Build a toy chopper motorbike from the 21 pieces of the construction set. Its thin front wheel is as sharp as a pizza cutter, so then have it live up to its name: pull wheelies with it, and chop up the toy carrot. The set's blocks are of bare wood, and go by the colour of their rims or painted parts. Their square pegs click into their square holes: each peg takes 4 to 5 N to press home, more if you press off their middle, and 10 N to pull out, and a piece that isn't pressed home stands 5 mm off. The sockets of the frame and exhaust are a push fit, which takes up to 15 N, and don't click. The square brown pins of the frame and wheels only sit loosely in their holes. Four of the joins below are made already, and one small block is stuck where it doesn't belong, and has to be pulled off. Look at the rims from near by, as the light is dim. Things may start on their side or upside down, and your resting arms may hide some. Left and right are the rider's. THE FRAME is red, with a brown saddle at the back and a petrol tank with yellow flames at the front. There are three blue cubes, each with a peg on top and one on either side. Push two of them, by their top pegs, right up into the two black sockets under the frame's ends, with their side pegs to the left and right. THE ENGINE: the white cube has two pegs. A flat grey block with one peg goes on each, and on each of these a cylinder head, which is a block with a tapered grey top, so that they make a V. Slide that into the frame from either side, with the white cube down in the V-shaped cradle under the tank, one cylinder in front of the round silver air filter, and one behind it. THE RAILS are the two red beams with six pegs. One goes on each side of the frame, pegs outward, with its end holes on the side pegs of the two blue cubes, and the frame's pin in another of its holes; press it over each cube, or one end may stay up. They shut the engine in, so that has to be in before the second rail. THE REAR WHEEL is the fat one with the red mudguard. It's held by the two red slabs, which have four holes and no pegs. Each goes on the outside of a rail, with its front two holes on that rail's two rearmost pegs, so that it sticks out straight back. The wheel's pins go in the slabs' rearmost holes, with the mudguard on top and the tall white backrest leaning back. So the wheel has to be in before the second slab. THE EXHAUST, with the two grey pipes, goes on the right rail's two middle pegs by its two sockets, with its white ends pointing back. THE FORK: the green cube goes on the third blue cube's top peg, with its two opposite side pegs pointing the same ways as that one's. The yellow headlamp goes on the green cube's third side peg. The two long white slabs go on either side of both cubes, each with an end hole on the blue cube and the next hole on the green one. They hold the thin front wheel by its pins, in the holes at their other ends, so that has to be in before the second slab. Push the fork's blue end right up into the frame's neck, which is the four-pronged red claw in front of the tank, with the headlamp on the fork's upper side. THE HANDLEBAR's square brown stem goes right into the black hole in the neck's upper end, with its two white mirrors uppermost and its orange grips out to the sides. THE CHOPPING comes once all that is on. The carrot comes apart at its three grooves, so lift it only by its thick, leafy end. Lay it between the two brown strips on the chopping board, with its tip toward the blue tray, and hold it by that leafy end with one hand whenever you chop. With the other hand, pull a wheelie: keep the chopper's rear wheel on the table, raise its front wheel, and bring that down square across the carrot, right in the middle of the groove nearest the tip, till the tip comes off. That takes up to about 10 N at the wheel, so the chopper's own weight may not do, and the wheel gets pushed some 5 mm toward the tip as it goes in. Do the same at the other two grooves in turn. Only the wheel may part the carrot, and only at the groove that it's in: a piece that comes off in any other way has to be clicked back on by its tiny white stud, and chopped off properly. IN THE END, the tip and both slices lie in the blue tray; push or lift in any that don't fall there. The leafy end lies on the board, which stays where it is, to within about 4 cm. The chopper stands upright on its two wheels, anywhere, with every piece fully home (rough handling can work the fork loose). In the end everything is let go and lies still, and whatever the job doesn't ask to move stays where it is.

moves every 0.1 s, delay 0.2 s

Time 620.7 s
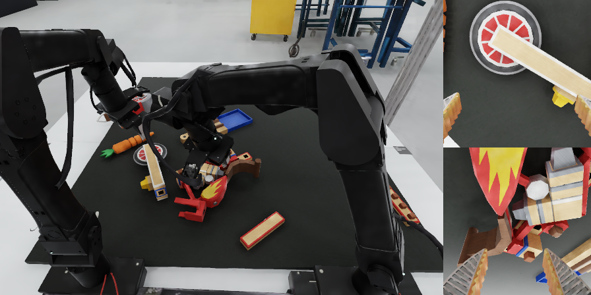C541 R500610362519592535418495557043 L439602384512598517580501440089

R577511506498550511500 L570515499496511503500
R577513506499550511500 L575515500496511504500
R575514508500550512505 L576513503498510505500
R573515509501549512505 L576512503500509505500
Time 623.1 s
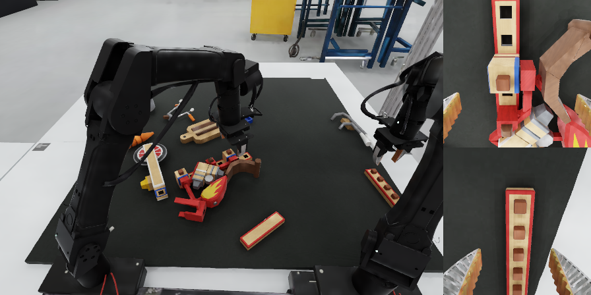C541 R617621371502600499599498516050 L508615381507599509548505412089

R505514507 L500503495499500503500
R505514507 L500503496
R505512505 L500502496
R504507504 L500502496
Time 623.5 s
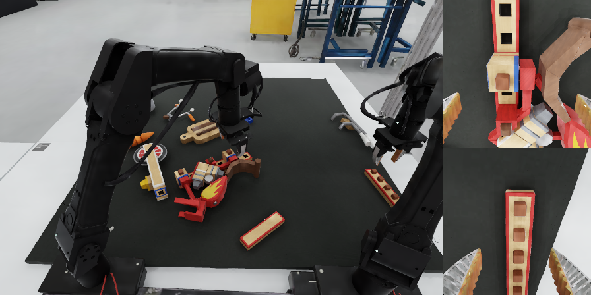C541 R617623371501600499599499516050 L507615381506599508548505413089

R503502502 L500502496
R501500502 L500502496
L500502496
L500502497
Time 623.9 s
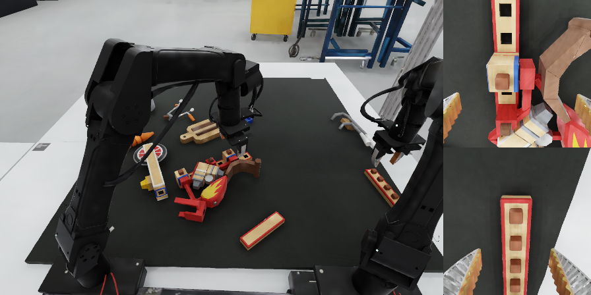C541 R618625372501600499599499515050 L507615381505599509548505413089

L500502498
L500502498
L500501498
L500500498
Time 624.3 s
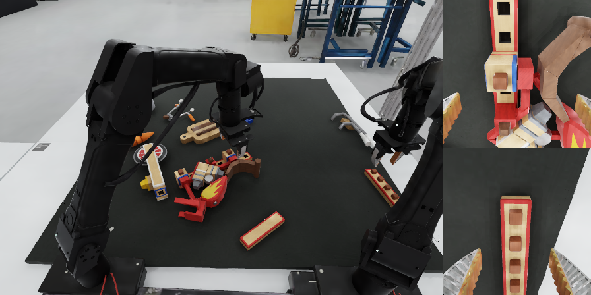C541 R618625372501600500599499515050 L508616381505600508548505413089

hold
hold
hold
hold
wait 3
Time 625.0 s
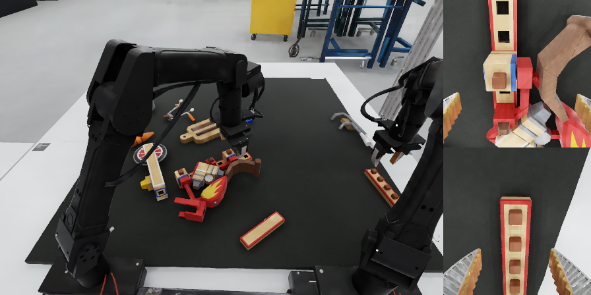C541 R618625372501600500599499515050 L508616380504600508548505412089

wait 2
R500504500 L500504500
R500507500 L500507500
R500515499 L500517500499500502500
R499522497499501500500 L500526501
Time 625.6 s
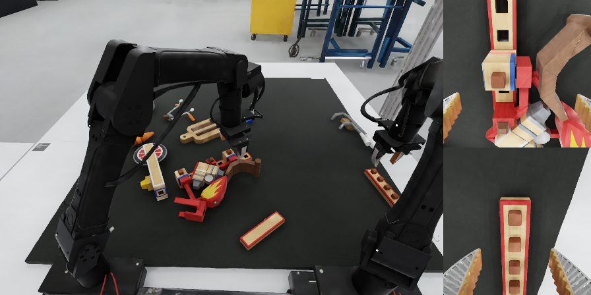C541 R618625373501600500599499515050 L508616380504600508548505412089

R497529495 L501532501499500503500
R496531493 L501532501
R496524494 L502524502
R497520495 L501520502
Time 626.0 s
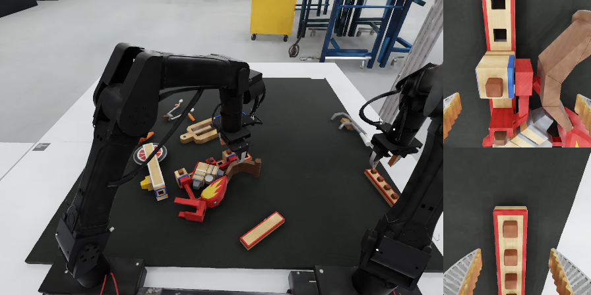C541 R618631373501600500599499514050 L507622380500600506548505412089

R497518495 L502518503
R496518494 L501518502
R495518492 L501517502
R495517492 L500517502
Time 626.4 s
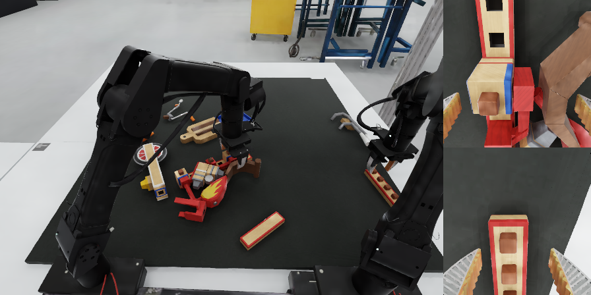C541 R619635374502600501599498514050 L508626380500600506548505412089

R495517492 L500517502
R495515492 L499515501
R495514492 L499514501
R495513492 L499514501
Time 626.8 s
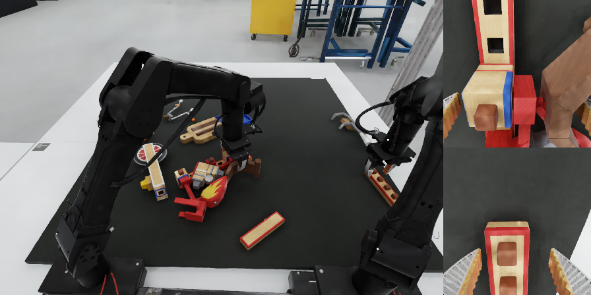C541 R619638374502600502599498514050 L508629381500600506548505412089

R494511491 L499512501
R494510490497500501500 L498511500
R494508490497500501500 L498510500
R494507491497500501500 L498509500
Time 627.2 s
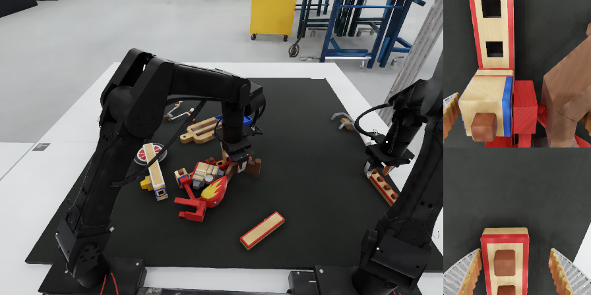C541 R619639374502600502599497514050 L508630381501600507548505412089

R494507491497500501500 L498508500
R494507490497500501500 L497508500
R494507490497500501500 L497508500
R494507490497500501500 L497509500
R494507490497500502500 L498508500
R494507490497500502500 L497508500
R494507490497500501500 L497508500
R494507490497500501500 L497508500
R494507490497499501500 L498508500
R494507490497499501500 L498508500
R494507490497499501500 L498506500
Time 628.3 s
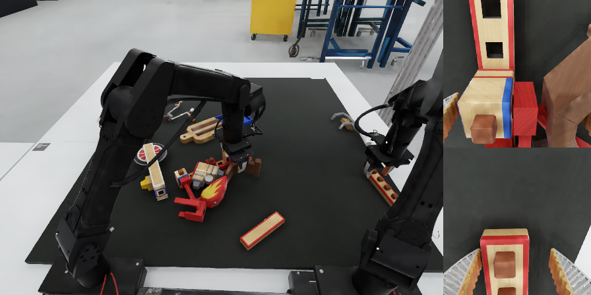C541 R619640374502600502599497513050 L508631381501600507548505412089

R494506490497499501500 L498506501
R494506490497499501500 L498505500
R494506490497499501500 L498505500
R494506490497499502500 L498504501
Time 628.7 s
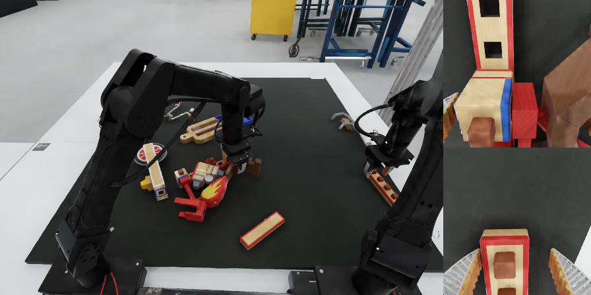C541 R619640374502600503599497513050 L508631381501600506548505412089

R494506490497499501500 L498504501
R495505492497499501500 L499504501
R496504493 L499504501
R496503494 L498504501
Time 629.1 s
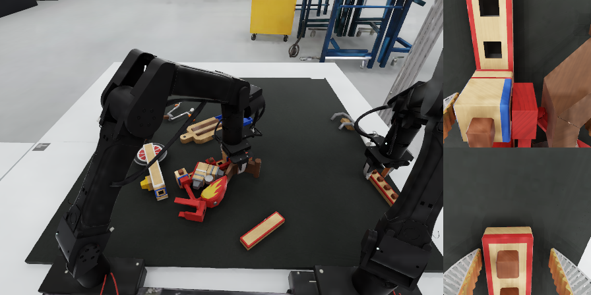C541 R619641374502600502599498513050 L508631381501600506548505412089

R496503494 L498504501
R496503494 L499504501
R496503494 L498504501
R496503494 L498504501
R496503494 L498504501
R496503494 L499504500
R497502496 L499504501
R498501497 L499503501
R499500498 L499503501
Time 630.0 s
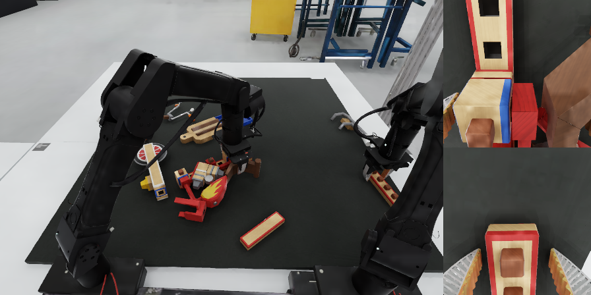C541 R618641372501600500599499513050 L508632381501600506548505412089

R499500498499500500460 L499503501501500500460
R499500499499500500460 L499503501501500500460
R499500499499499500469 L498503500500500500460
R499500498499499500471 L498503500500500500460
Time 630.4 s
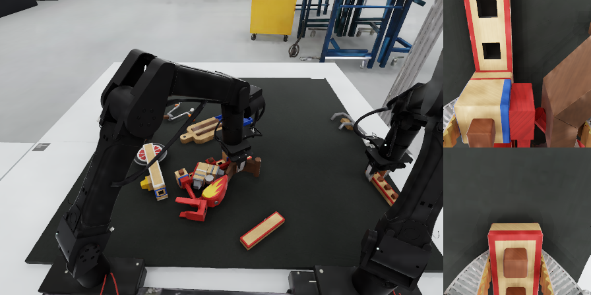C541 R618641372501600500599499513031 L508632381501600507548506412073

R499500499499499500470 L498503500500500500460
R499500499499500500470 L498503500
R499490498 L498503500
R499482498 L498503500
R499481498 L498503500
R500475501 L498503500
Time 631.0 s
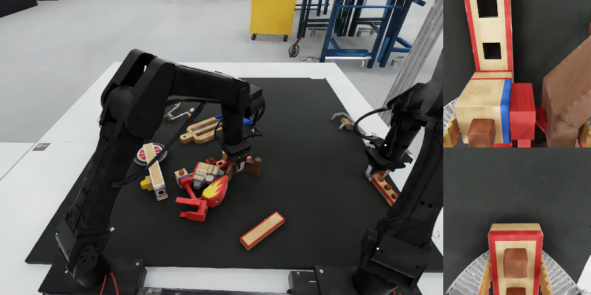C541 R618641372501600499599499513031 L508632381501600507548506412073

R502470504 L498503500
R503467505503499498490 L499503499
R502467505503499498490 L499503499
R502468504503499498490 L498503500
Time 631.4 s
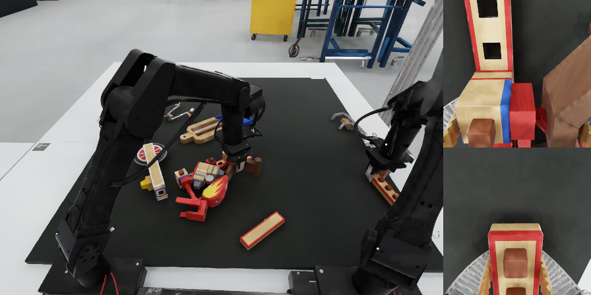C541 R617640371499600497599501513031 L508632381501600507548506412073

R503469505503500498490 L498503499
R503469505503500498490 L498503500
R503469505504500498490 L498503499
R502471505504499497490 L499503499
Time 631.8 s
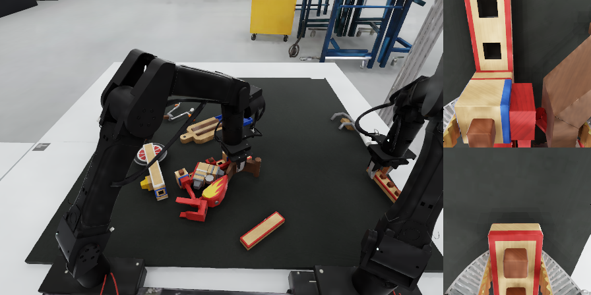C541 R617636371499600496599502513031 L508632381501600507548506412073

R502473505504499497490 L498503499
R503476505504499497490 L498503499
R503478505504500498490 L498503499
R503478506504500497490 L498503499
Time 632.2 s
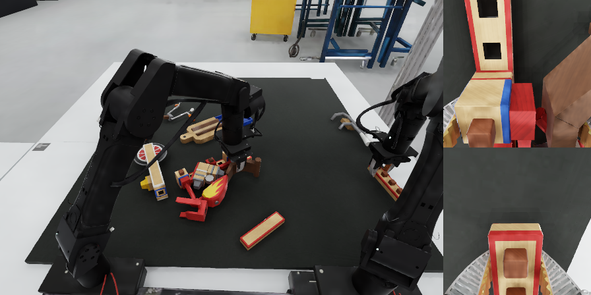C541 R617635370499600496599502513031 L508632381501600507548506412073

R503478506504499497490 L498503499
R503478506504499497490 L498503499
R503478506504500497490 L498503499
R503478506504500497490 L498503499
R503478506504499497490 L499503499
R503478506504499497490 L498503499
R504478506504500497490 L498503499
R504478506504500497490 L498503499
R503478506504499497490 L499503499
R503478506504499497490 L498503499
R503478506504499497490 L498503499
R504478506504500497490 L499503499
R503478506504500497490 L499503499
R503481505504500498490 L498503499
R502485503502500498490 L498502499
R502487503 L499503499
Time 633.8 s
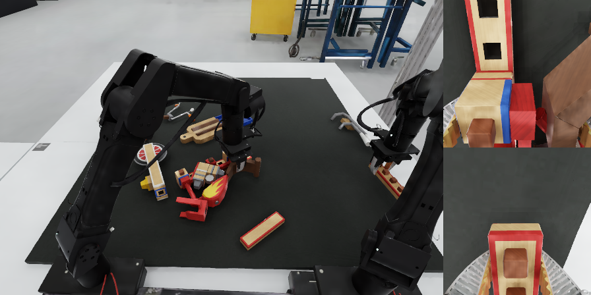C541 R617632371500600498599501513031 L508632381501600507548506412073

R502487504 L498503499
R503488504502500498490 L498502499
R503489503 L498503499
R502489503 L498503499
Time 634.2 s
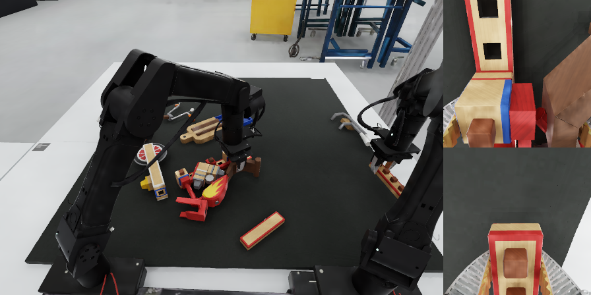C541 R617632371500600498599501513031 L508632381501600507548506412073

R502489504 L498502499
R502489503 L498503499
R503489503 L498502499
R495486505502502498490 L498502499500500500514
R488483507503504498490 L498503499500500500512
R470476510503511498490 L499499499500500500511
R453470512503516498490 L501492501
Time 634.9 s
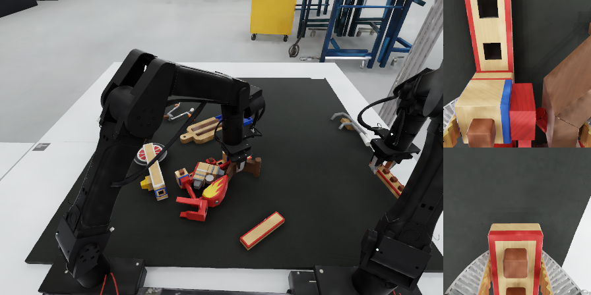C541 R616632371500600498599501512031 L507633380500600507548506412085

R438467512503522499490 L502481502
R432469509502527500490 L503471501
R431473506501531501490 L499457499501500498500
R431475506501534501490 L494447495502500497500
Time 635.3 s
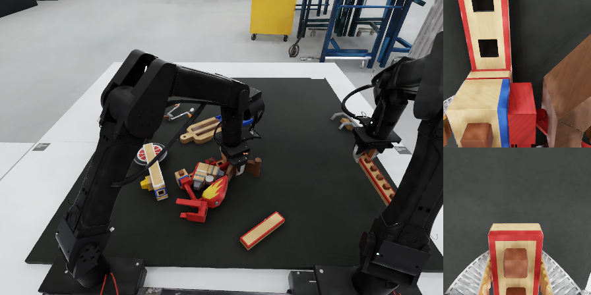C541 R598623378501600502600499500031 L507632380500600506548506412085

R432476508501535501490 L477445486503501494500
R432473512503536501490 L464441480506502489500
R432473514504536501490 L449446472508504486500
R432477512503536501490 L445452476511505483500
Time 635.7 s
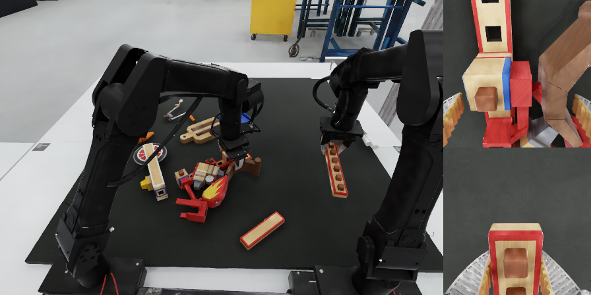C541 R574618381500600502597500474031 L502622376500600507547506412085

R432484511501536502490 L446459476513507481466
R432491511499536502490 L450461476515509480466
R433498511498537502490 L455464476517510481483
R433499511498536502490 L458465477518511483500
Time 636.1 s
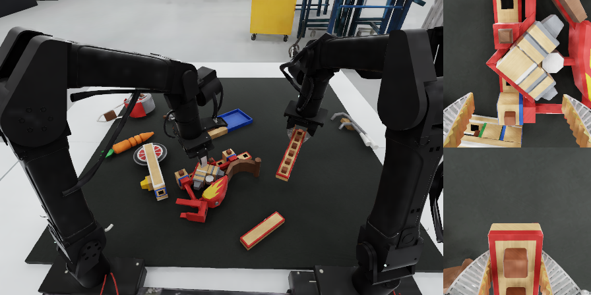C541 R552611385498600507588505452031 L481613367509599515548508413060

R435500511498535502490 L472472483515511486500
R437502510499534502490 L483478488512510489500
R450509507498530501490 L497485494508509492500
R462514504498526500490 L504490496505508493500
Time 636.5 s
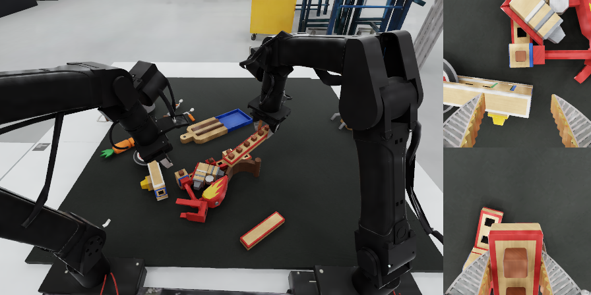C541 R525610391495600508568509427031 L463605359522593529545517412051

R481515502498519499490 L508490499504506494500
R492514502499513498490 L508490500504505494500
R499508503500508498490 L507489501504504494500
R500506504500505498490 L507489501504503494500
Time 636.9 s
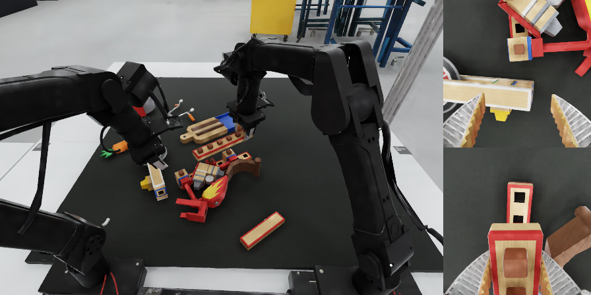C541 R515614391495600507553508415031 L462605357523593529542517411051

R500506504500503498490 L507489501503503494500
R500506504 L507489501503503494500
R500505504 L507489501503503494500
R500504504 L507489501503502494500
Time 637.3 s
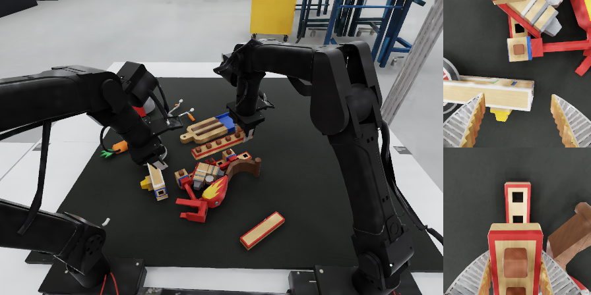C541 R515614391495600506550508414031 L462605357524593529541517411051

R500504504 L507489501503502494500
R500504504 L507489501503502494500
R500504504 L507489501503502494500
R500504504 L507489501503502494500
R501504503 L506489502504502494500
R501502503 L504490503504502496500
R501500502 L503494503503501497500
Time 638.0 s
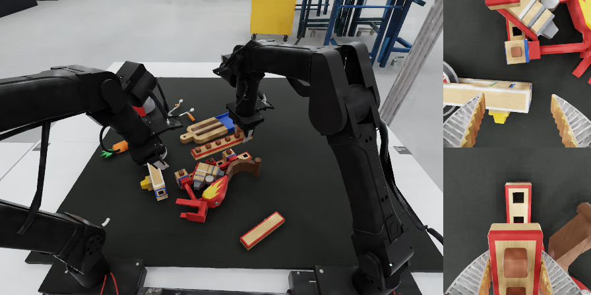C541 R515615391496600506549507413031 L463604357527592529541516410051

L502496502
L502497502
L501497502
L501497502
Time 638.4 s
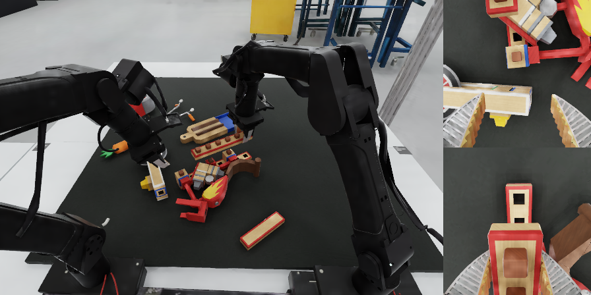C541 R515615391496600506549508413031 L464603357528591530541517410051

L501497502
L501497502
L501497502
L501498502
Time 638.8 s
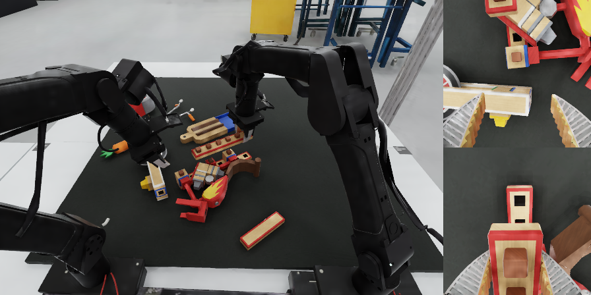C541 R515615392497600507549508413031 L464603357529591530541517410051

L501498502
hold
hold
hold
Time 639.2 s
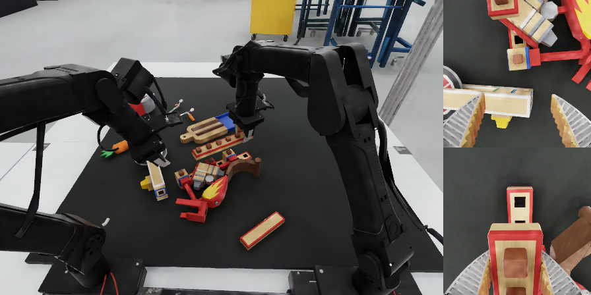C541 R515615392497600507549508413031 L464602357529590531541517410051

R493502495501500501490
R486503491
R479504487502499502490
R477505486502499503490
R481505489503500503490
R484501493504501504490
